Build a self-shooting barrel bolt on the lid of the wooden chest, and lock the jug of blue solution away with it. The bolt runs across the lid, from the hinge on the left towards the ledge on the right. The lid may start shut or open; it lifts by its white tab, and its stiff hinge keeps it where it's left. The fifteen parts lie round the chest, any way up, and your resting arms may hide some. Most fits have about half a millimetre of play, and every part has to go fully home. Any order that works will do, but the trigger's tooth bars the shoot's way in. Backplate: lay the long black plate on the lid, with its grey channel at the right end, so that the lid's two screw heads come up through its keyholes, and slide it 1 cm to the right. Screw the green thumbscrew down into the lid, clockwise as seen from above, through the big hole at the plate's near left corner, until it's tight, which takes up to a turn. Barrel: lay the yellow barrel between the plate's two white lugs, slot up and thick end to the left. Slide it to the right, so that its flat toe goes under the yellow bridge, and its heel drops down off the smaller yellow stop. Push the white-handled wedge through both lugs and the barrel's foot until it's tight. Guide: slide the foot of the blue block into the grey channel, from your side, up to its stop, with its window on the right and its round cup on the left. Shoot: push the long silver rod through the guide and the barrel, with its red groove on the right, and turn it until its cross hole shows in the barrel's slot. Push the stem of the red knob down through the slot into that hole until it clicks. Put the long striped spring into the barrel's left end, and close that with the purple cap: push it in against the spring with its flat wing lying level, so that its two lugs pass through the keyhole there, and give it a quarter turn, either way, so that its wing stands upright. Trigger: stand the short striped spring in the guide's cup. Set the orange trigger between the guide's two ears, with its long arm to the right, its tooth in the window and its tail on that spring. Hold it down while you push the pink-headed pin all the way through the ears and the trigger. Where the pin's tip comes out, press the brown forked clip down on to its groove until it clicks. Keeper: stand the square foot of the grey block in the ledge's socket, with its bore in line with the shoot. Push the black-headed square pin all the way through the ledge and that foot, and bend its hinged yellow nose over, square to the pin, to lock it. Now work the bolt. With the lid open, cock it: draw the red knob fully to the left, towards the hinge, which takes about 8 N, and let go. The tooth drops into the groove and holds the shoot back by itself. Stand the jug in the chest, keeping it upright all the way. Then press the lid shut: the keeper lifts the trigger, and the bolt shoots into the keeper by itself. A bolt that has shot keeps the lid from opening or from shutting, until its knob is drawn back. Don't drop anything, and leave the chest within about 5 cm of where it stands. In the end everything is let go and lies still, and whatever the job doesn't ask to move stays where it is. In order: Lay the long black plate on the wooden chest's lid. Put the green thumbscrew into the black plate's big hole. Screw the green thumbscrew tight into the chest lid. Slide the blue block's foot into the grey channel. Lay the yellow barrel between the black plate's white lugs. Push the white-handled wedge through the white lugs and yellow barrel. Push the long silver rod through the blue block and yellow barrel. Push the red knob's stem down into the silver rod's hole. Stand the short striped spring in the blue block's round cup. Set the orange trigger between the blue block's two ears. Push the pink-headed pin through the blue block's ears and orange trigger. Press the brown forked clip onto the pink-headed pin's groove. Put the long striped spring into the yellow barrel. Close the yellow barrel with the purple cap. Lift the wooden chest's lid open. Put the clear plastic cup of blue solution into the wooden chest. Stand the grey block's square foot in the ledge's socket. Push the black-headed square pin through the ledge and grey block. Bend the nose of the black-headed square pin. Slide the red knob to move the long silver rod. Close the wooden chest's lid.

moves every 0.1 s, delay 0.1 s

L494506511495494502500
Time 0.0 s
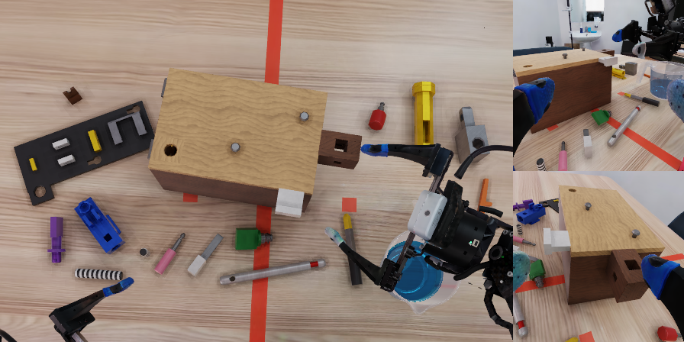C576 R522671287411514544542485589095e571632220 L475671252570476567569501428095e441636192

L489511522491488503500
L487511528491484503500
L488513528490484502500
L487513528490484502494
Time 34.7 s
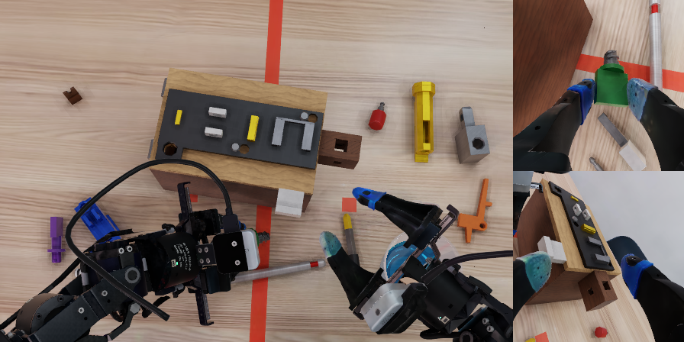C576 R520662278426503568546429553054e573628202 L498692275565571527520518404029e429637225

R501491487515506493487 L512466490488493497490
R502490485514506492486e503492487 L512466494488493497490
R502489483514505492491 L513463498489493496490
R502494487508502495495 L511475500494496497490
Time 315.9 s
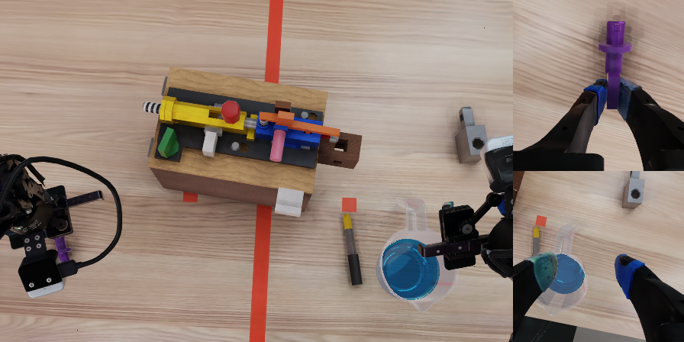C576 R557664280495587549599496516049e577625204 L433706280501600496404499472008e418619243

L500499500500500500493
L500491500
L500483501
L499479503
L498478505
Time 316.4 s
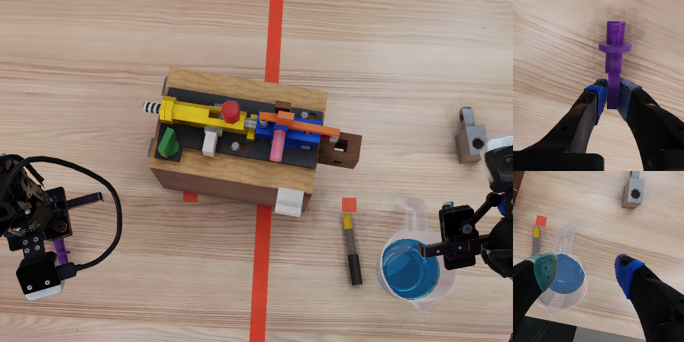C576 R557664280495587549599496516049e577625204 L433702279501600495404499473008e416617242

L498486504
L498493504
L499497503
L499498503
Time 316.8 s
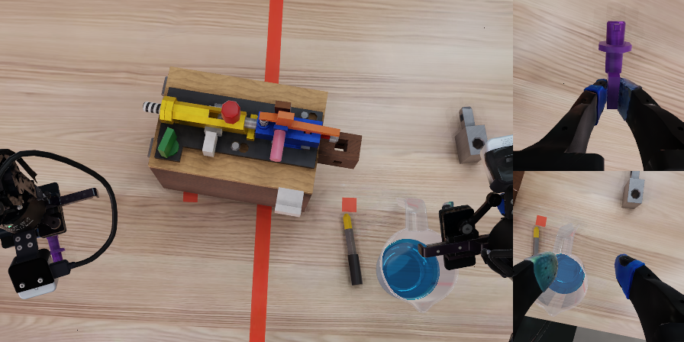C576 R557664280495587549599496516049e577625204 L433699279500600495404499473008e415615242

L499498503
L499498503
L499498503
L499499502
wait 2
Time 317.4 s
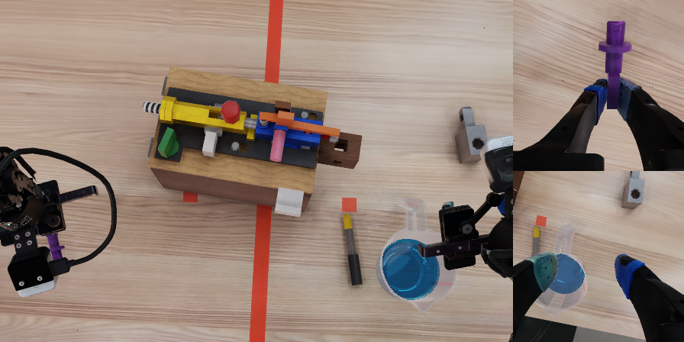C576 R557664280495587549599496516049e577625204 L433699280501600496404499472008e414615241

hold
L504498506505497495493
L507496512509494489493
L504495513511492488493
L501496511510491489493
L502495511510492489493
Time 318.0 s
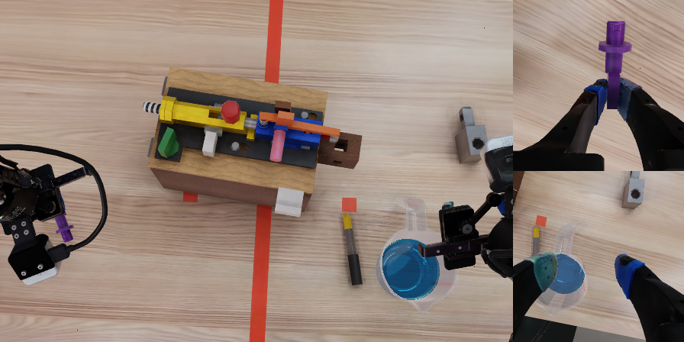C576 R557664280495587549599496516049e577625204 L436695287517598513409521465008e413614238

L504495511510492489493
L504495510510492489493
L504495509510492488493
L504495509509492488493
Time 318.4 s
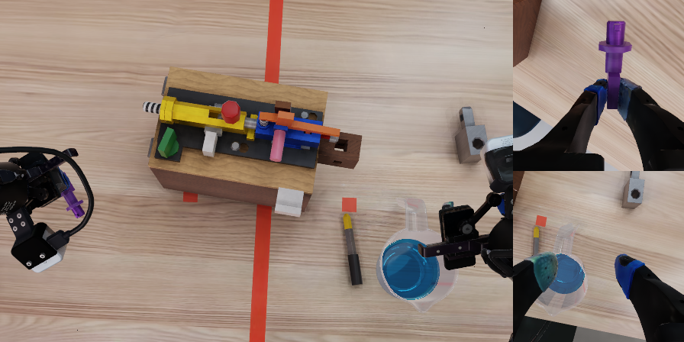C576 R557664280495587549599496516049e577625204 L440691294533589531419544461008e412614235

L504496508509492489493
L504496509510492489493
L504496508510492488493
L503496508510491488493
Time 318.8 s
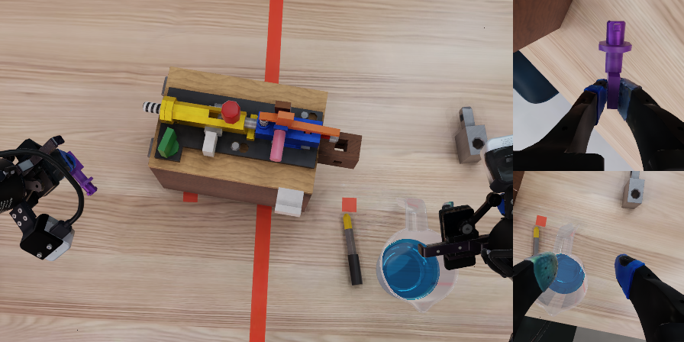C576 R557664280495587549599496516049e577625204 L442687300543576549432563462008e411615232

L505496508509491489493
L507496508509492488493
L508495508510492488493
L507495507510492488493
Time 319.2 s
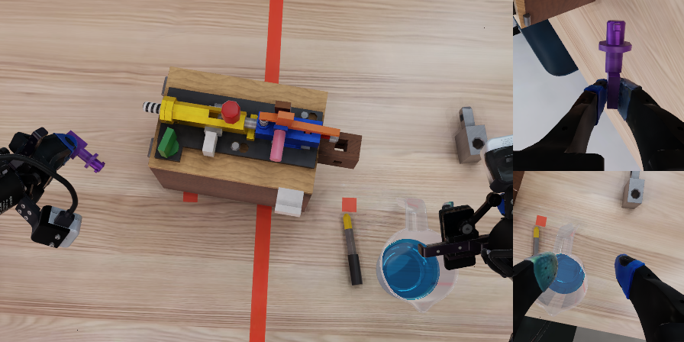C576 R557664280495587549599496516049e577625204 L443682305548558566449579467008e412618230

L508495507510492488493
L507496507510491488493
L508495506510492488493
L508496506509492488493
